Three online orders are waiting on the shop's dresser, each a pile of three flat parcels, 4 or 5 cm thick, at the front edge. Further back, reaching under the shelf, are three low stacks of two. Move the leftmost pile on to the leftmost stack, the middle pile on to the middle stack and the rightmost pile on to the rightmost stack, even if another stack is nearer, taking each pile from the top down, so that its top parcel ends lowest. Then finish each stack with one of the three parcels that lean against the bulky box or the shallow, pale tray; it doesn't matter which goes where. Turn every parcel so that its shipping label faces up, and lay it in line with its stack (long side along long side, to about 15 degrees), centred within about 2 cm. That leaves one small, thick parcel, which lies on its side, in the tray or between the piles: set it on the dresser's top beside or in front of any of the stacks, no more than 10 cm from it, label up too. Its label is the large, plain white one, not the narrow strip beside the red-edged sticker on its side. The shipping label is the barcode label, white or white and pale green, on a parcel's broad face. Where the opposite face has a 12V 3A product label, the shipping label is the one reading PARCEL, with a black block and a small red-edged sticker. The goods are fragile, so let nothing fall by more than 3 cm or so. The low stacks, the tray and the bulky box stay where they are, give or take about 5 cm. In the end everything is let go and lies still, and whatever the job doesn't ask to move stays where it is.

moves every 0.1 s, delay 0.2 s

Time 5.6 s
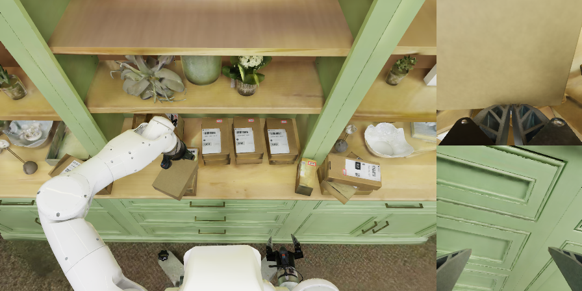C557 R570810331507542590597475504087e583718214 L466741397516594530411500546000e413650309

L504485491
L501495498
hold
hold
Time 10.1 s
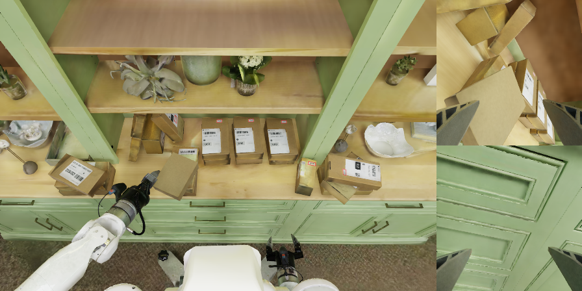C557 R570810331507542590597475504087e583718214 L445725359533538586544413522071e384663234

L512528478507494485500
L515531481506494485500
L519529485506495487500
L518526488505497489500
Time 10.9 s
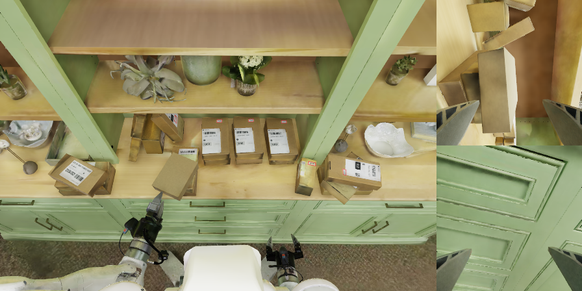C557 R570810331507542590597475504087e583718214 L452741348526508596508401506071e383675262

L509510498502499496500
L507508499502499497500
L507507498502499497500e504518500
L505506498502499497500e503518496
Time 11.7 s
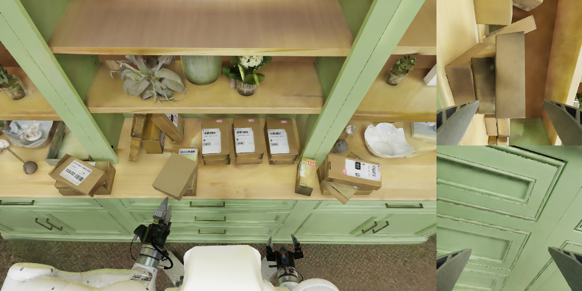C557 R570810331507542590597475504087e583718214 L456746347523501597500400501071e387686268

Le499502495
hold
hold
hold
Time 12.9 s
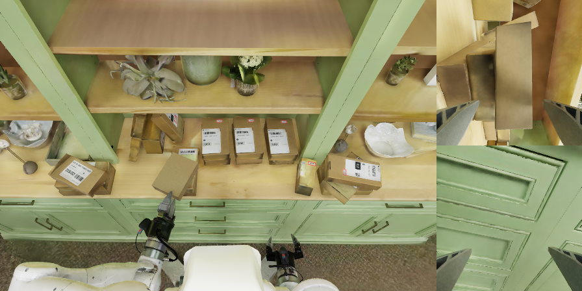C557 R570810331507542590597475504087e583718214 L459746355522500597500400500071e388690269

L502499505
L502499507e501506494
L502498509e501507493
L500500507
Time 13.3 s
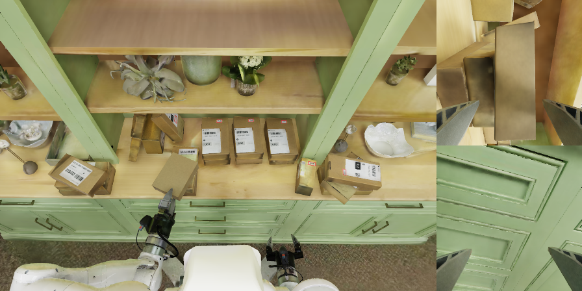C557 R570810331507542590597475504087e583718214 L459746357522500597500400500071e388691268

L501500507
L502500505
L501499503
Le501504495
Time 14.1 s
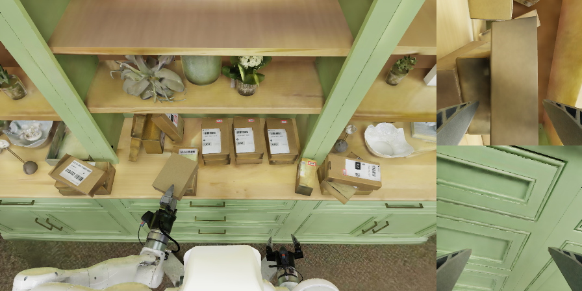C557 R570810331507542590597475504087e583718214 L460746360522500598500400500071e389693266

L500499500500499500460
L501500500500500499460
L501500500500500499460
L501500500500500500460
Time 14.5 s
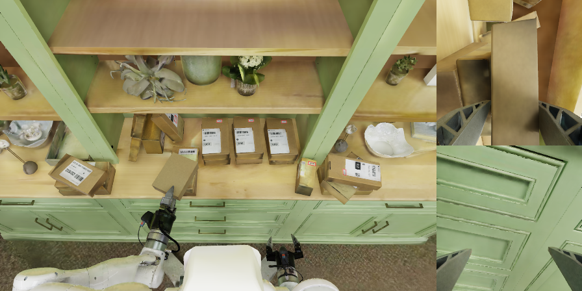C557 R570810331507542590597475504087e583718214 L459746360521500598500400500045e389693266

L501500500500500500460
hold
hold
hold
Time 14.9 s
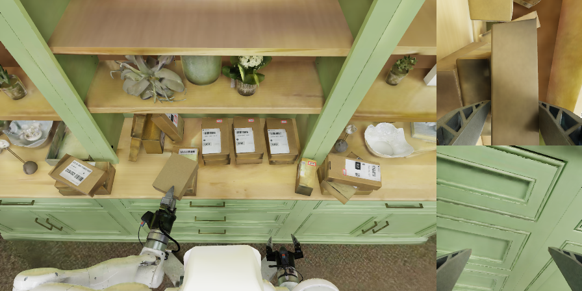C557 R570810331507542590597475504087e583718214 L460746360521500598500400500045e389693266

hold
L505489502
L510479505501500500490
L521471511504500499490
L528470516505500499490
L534474517506500499490e512522507
L533478517506500499490e515526507
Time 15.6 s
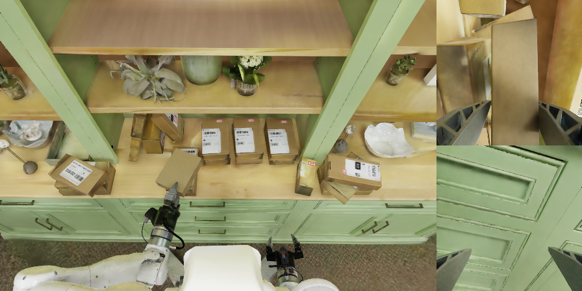C557 R570810331507542590597475504087e583718214 L467739363521498598500400498045e390695268

L528484515505500498490
L528486515505500498490
L531486516506500499490
L531486515506500499490
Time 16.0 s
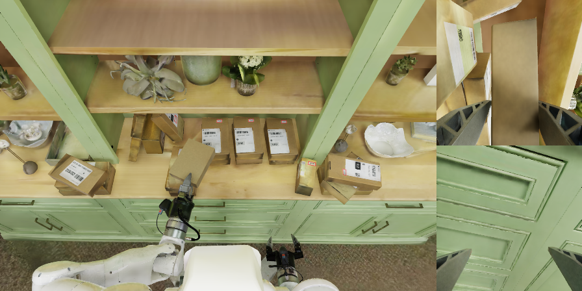C557 R570810331507542590597475504087e583718214 L479733369521492597498400492045e397704272

L531487515506500499490e524524510
L532489515507501498490e527525508
L529490514506500498490
L530490514506500499490
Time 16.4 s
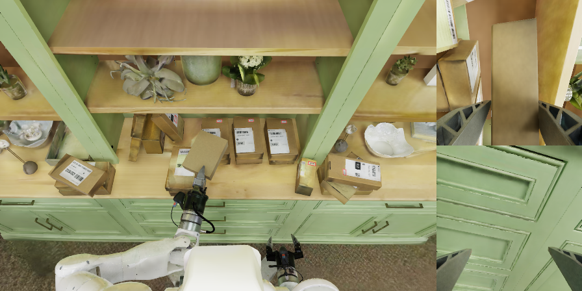C557 R570810331507542590597475504087e583718214 L492728375522483596496401484045e406712278

L533487515507500498490
L532488514507500498490e532519508
L518491508509495520490e520517492
L503497503511488542490
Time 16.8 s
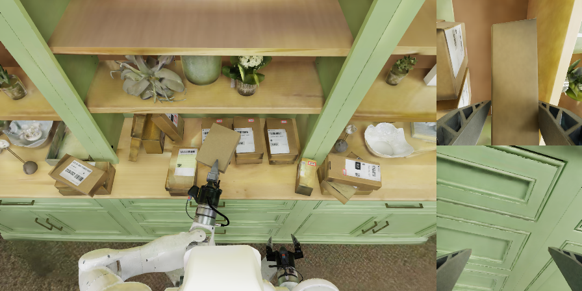C557 R570810331507542590597475504087e583718214 L505725380522475594494403476045e416719282

L494499502513483555490
L491497502516479564490e501505490
L487493503520476573490
L481490504524472581490e502506488
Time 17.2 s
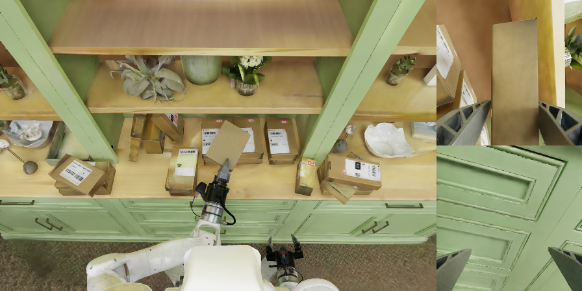C557 R570810331507542590597475504087e583718214 L510727380527477594533411469045e420723280

L475485504529469588490e502507488
L466481506533466592490e502505491
L463477507535464594490e501502497
L464472506537465593490
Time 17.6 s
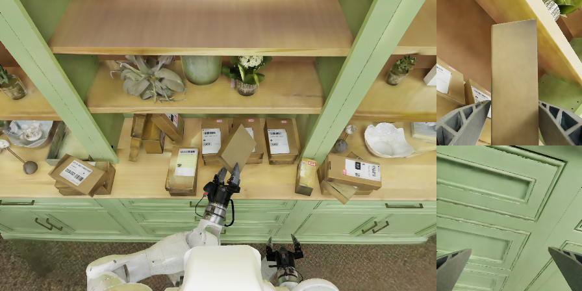C557 R570810331507542590597475504087e583718214 L514732380532483593586465464045e420723279

L469470504535469586490
L481471500530475578490
L490479499524480570490
L496486499519483563490e499493511
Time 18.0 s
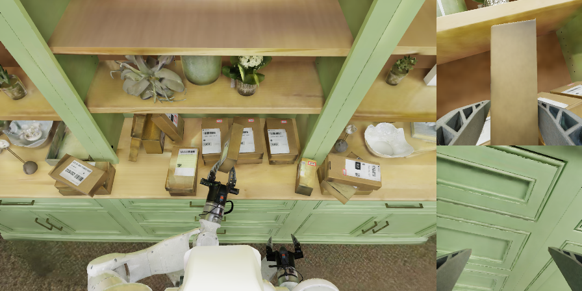C557 R570810331507542590597475504087e583718214 L507728381522478595584554493045e420722281

L499491500516485558490e500492513
L499496500513487551490
L511498512504495528490
L519500524495500508490e514498514
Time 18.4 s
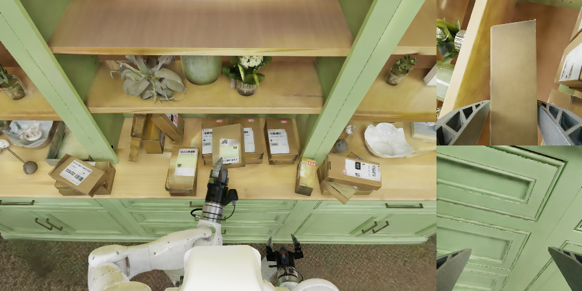C557 R570810331507542590597475504087e583718214 L506725381521475595512597523045e421719287

L522498526494501501490e516500514
L520496527494500500490
L521499529493500501490
L520496527494501501490
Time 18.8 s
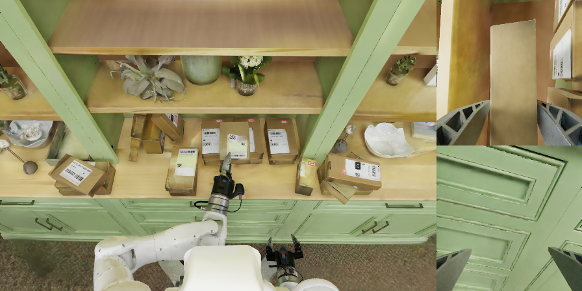C557 R570810331507542590597475504087e583718214 L515728392522488597504599511045e426717294

L521498527493501501490
L521500530492501501490e521493517
L520498528494501501490e521494514
L513498527494499501490
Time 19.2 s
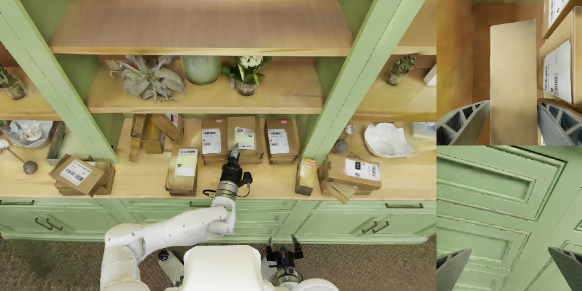C557 R570810331507542590597475504087e583718214 L522730401524500597503600499045e433714301

L509500525493499501490
L507499522494499501490
L504497515496499501490
L503498512497499501490
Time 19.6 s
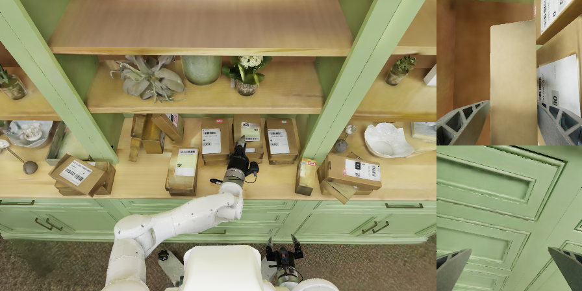C557 R570810331507542590597475504087e583718214 L526732411523511597501599489045e439711306

L501500511497499501490e508502500
L500501510497499500490e507504499
L499500507
L499502504
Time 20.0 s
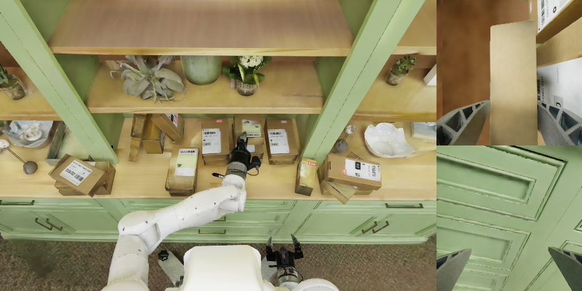C557 R570810331507542590597475504087e583718214 L527733414522516596500599483045e442710308

L500503503
L500505503
L500505503
L499503502e504508494
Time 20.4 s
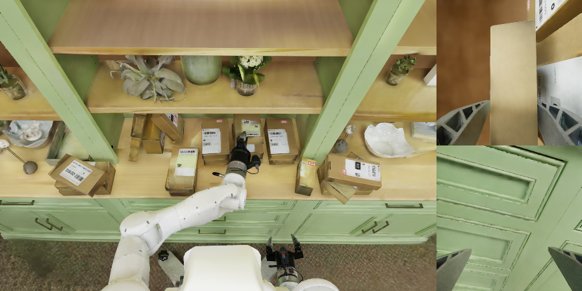C557 R570810331507542590597475504087e583718214 L527735415521517596500598483045e443711307

L499502501e502507494
L498501501
L499501501
L499501501
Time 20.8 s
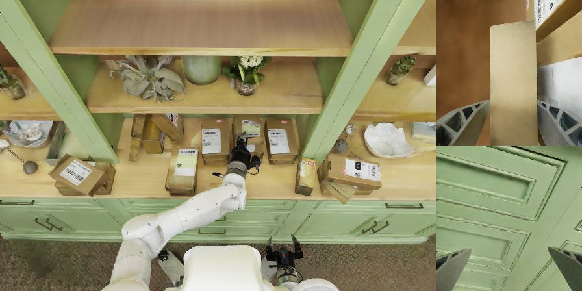C557 R570810331507542590597475504087e583718214 L528736416521516596501599483045e444713306

L499501501
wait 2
L499503501494500503521
L500505502489500505521
L501504503488501506518
L503497503489502506500
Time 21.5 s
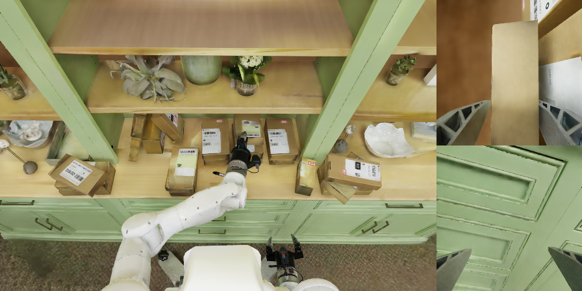C557 R570810331507542590597475504087e583718214 L527739416520526594497596474062e444710308

L500495494494501504500
L498494486e493504496
L498499480e491512490
L496500479
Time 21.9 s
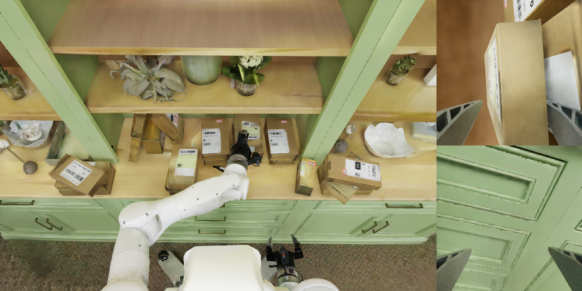C557 R570810331507542590597475504087e583718214 L527738414520536591491593465065e442704312

L496499481
L498499484
L498501487
L499500493
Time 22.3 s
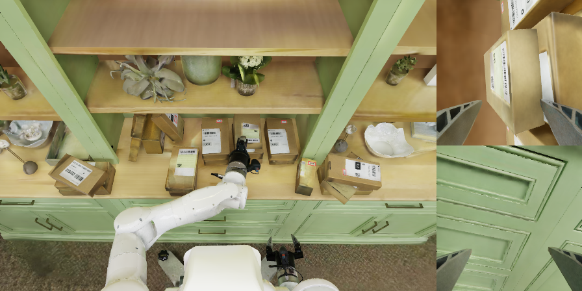C557 R570810331507542590597475504087e583718214 L526738407520536591491593465065e439707309

L498491495
L499483494e499507494
L500486495
L501495498
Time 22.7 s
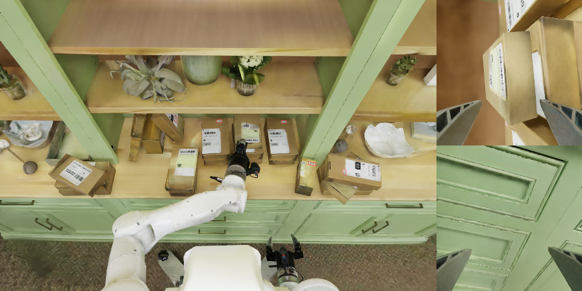C557 R570810331507542590597475504087e583718214 L525735404519536591491593465065e438710307

hold
hold
hold
L487503494497497500460
L473507488494494501460
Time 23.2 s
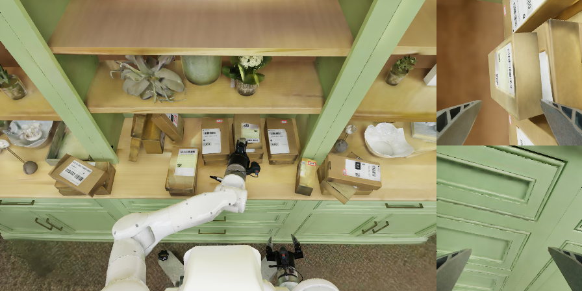C557 R570810331507542590597475504087e583718214 L525734404520536591492593465065e438711305

L474507489495494500460
L475508488495494500467e496516482
L471511485493493500480
L474511485494494500500
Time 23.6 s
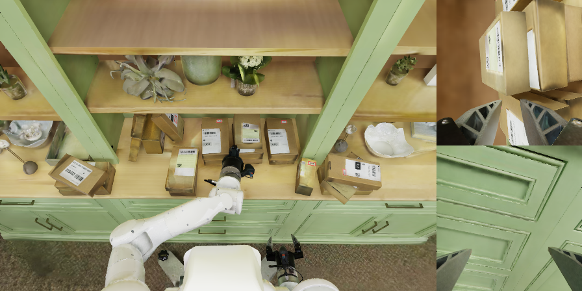C557 R570810331507542590597475504087e583718214 L515737399512543589493590457004e436716301

L474510486495494500500
L473514483493493500500
L473515483493493500500e499515479
L474516483494493499500e499515478
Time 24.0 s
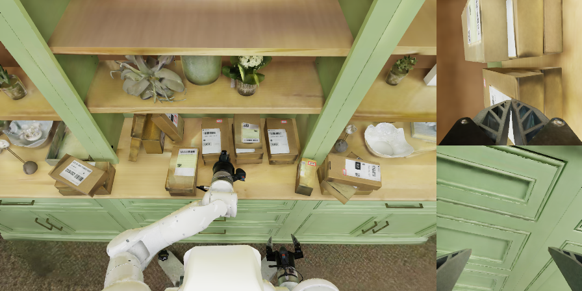C557 R570810331507542590597475504087e583718214 L503742393503552586497586448000e434720294

L474518481493492498500
L474518482494493499500
L474516484494493500500e498511480
L473519483493493499500e500512477
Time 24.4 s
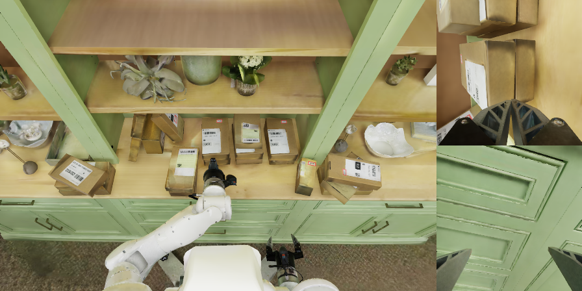C557 R570810331507542590597475504087e583718214 L493749386495559581504581441000e433725287

L478517484494494498500
L479513488496495499500
L479509492497496500500e502509480
L478505497e504511477
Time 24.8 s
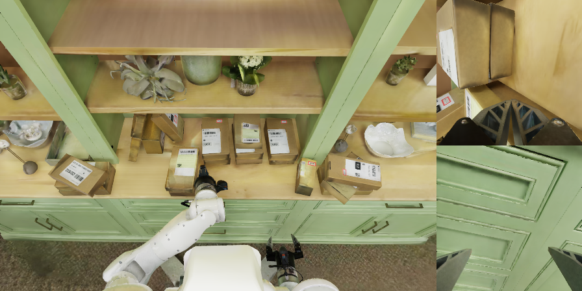C557 R570810331507542590597475504087e583718214 L483756380489566575510575435000e432728280

L479503498
L477500501
L475499502e498505481
L485498497e508509479
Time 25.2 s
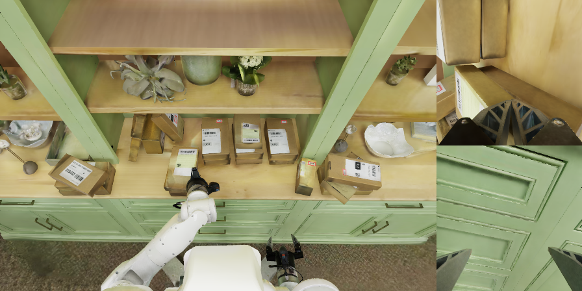C557 R570810331507542590597475504087e583718214 L475757379488567573511574434000e431731273

L496498491
L505490490
L506481492e518507494
L504475494e521508493
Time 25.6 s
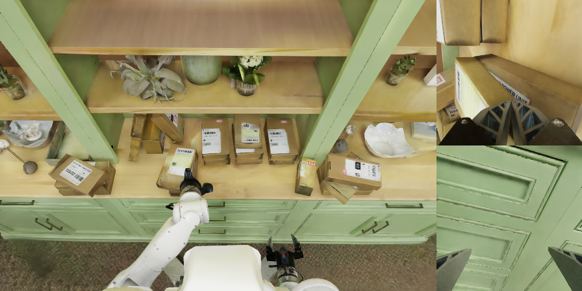C557 R570810331507542590597475504087e583718214 L471756376487567573511574434000e433733268

L499476492
L497484496
L499492500e506502498
L500498501e506502497
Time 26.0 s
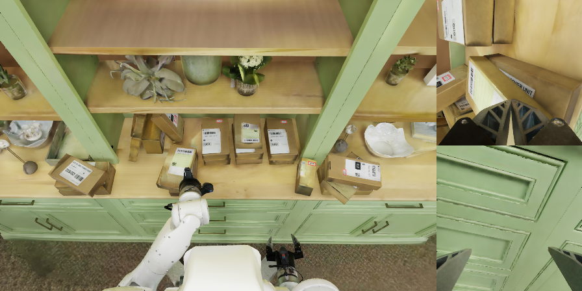C557 R570810331507542590597475504087e583718214 L471747374488567573511574434000e437734267

hold
hold
hold
L503501489504504500540
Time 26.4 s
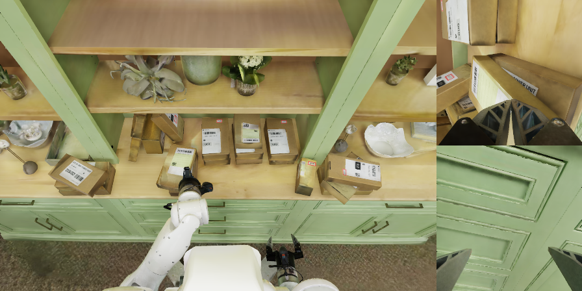C557 R570810331507542590597475504087e583718214 L471747374488567573511574434000e437734263

L506502477508507500540
L504508467510510500540e475496436
L501509466511512501534e468486428
L490512469511513500521
L483512476512513500509
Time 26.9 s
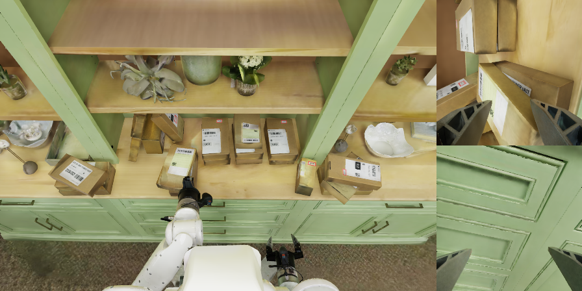C557 R570810331507542590597475504087e583718214 L473747363501552585502585448059e425729243

L471512484512512501500
L468513488511512500500
L461513494512512500500
L460514497512512500500
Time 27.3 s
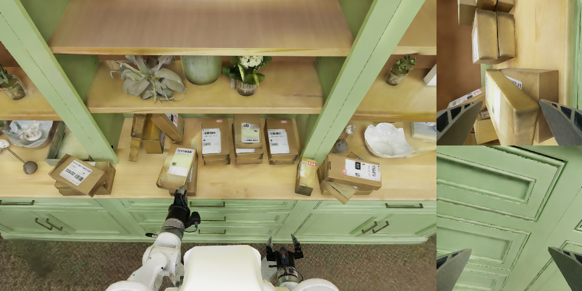C557 R570810331507542590597475504087e583718214 L466749358517536592496593464064e412717225

L461513500511510499500
L467511501509508499500
L473509502507506499500
L484506502503503499500
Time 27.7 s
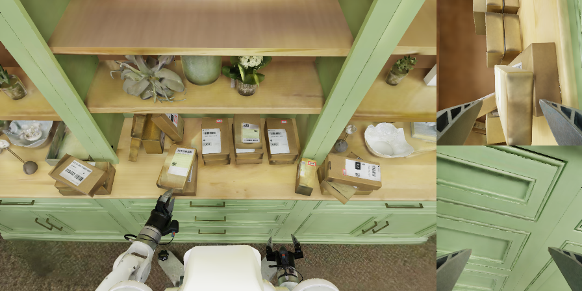C557 R570810331507542590597475504087e583718214 L453752358533519592494598482064e404707220

L487504503503503499500
L490501503504504499500
L486504503504503500500
L490501502503503499500
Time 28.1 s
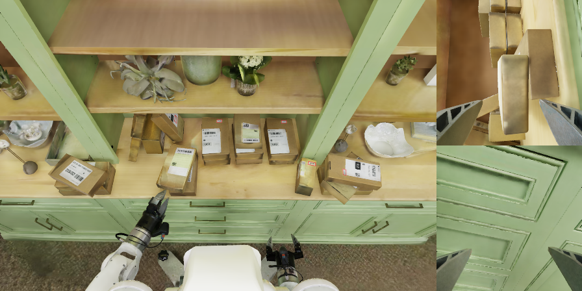C557 R570810331507542590597475504087e583718214 L448755359539514591495599487064e402706222

L491502502502502499500
L492501503503502499500
L492502502503503499500
L493503502502503499500
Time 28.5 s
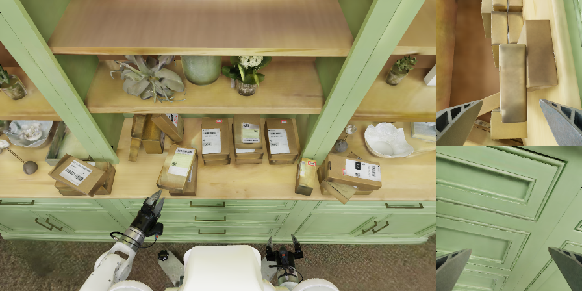C557 R570810331507542590597475504087e583718214 L444755359543509590497600492064e401706225

L495502501
hold
hold
hold
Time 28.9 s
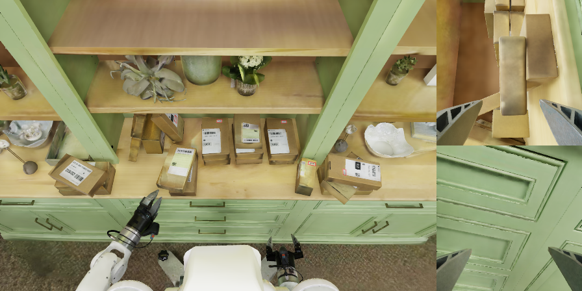C557 R570810331507542590597475504087e583718214 L442755360545507589497600494064e401708227

hold
L502501512500498500500
L504502522500497501500
L504500520
L504500516501498500500
L504501514
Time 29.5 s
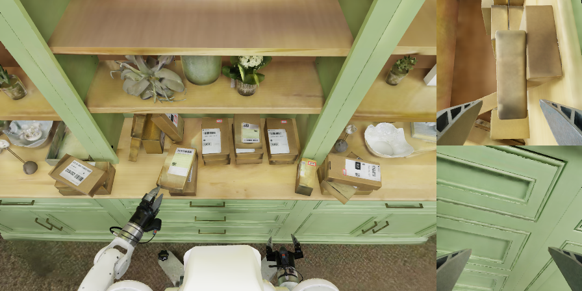C557 R570810331507542590597475504087e583718214 L443756366543507590497600494064e403711229

L506500512
L503500507
L502500506
L502501507
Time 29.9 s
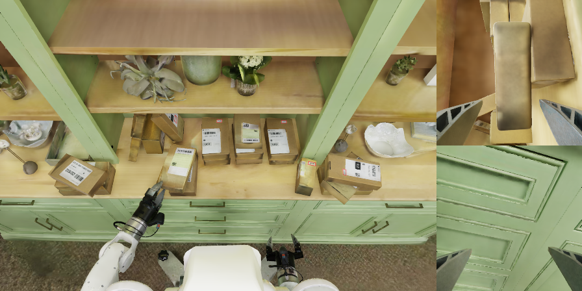C557 R570810331507542590597475504087e583718214 L445756370542507591497600494064e404714232

L503500508
L504500507
L504500507
L503501506
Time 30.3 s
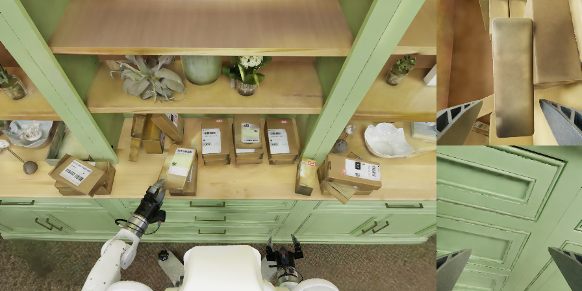C557 R570810331507542590597475504087e583718214 L446756373542507591497600494064e405715234

L501501503
hold
hold
hold
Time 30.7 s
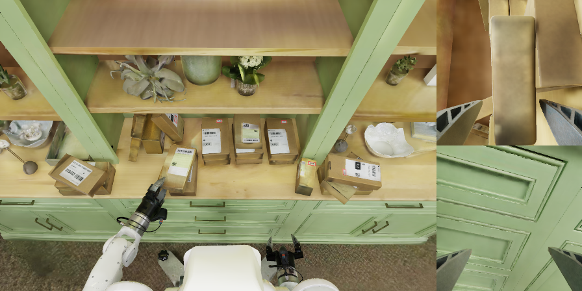C557 R570810331507542590597475504087e583718214 L447756374542507591497600494064e405716235

L500500501500500500460
L500500501500500500460
L500500500500500500460
L500499500500500500460
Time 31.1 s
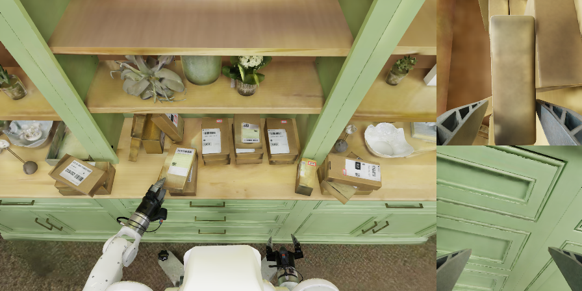C557 R570810331507542590597475504087e583718214 L447756374541507591497600494041e405716235

L500500500500500500460
L500500500500500500460
hold
hold
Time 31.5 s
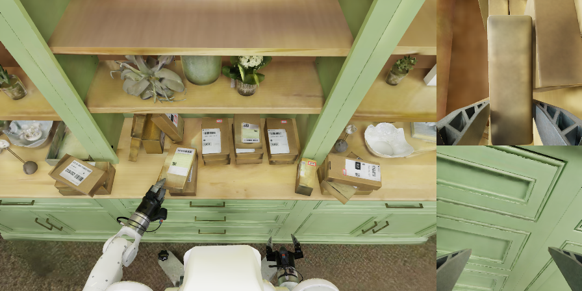C557 R570810331507542590597475504087e583718214 L447756374541507591497600494041e406716234

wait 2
L501489501501499500490
L502479501501497499490
L505472503503495499490
L508471504505494499461
L515464507507492498461
L520459510507490498461
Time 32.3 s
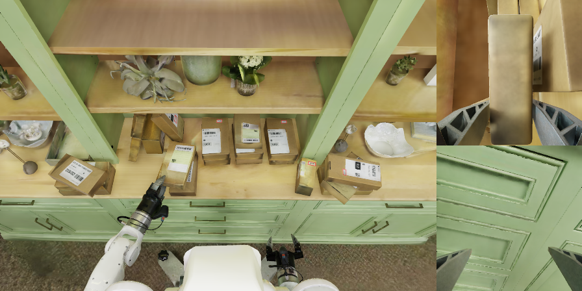C557 R570810331507542590597475504087e583718214 L448747376533503594497600498040e408718233

L532457513507492498490
L539457517507493498490
L539466517505495498490
L537474515504498498490e516516522
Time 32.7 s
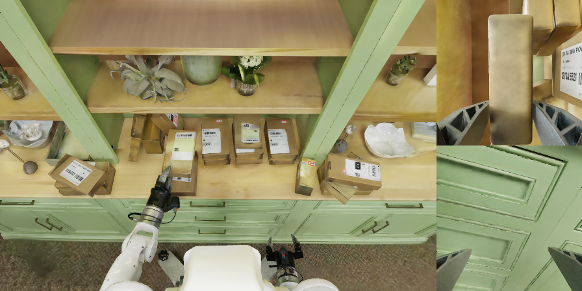C557 R570810331507542590597475504087e583718214 L457734380522496598497600505040e414723234

L533479515503498499490e514513523
L521486510
L522488510
L527489513
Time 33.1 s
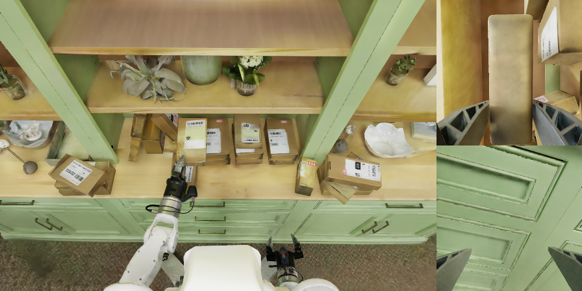C557 R570810331507542590597475504087e583718214 L470727386519493598499600508040e421729242

L535485515
L522489510
L521490510
L526491514
